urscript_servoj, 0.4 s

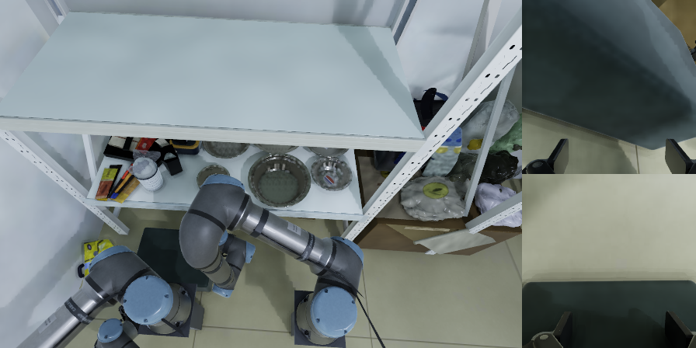R joints -18 -160 -118 16 96 163, 251 172 -329, -5 16 -99, -100 1 5, 84. L joints 56 -175 -131 -23 89 130, 63 376 -342, 72 -46 -52, -2 -76 65, 86. Camera -88 -47 1029, 52 2 -85, 6 -100 2
servoj([-0.3142, -2.7901, -2.0619, 0.2741, 1.6694, 2.8377]) # right
rq_move(10) # right
servoj([0.9856, -3.0541, -2.2811, -0.4007, 1.5523, 2.2635]) # left
rq_move(4) # left

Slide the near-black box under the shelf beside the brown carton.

servoj([-0.3100, -2.7866, -2.0488, 0.2597, 1.6706, 2.8416]) # right
rq_move(9) # right
rq_move(5) # left
